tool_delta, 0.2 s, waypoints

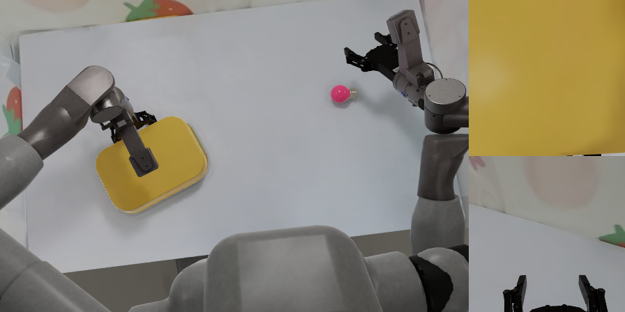R 285 946 423, -38 59 71, 89 1 46, 70. L -236 1067 256, 2 100 -4, -88 0 -47, 70. Camera 1080, 0 98 18, 100 0 0

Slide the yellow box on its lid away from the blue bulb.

L529494502500501508500
